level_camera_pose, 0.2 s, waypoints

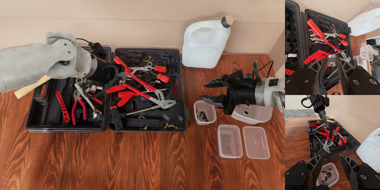R 203 641 352, -73 59 34, 40 -3 91, 41. L -72 666 412, 54 80 24, 84 -52 -14, 22. Camera 788, 0 88 47, 100 0 0
R551660338427559534540497591041 L482666353554580524584448486022

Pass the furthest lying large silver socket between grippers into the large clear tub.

R535661336415542532534496594041 L494665347569570519572433483000
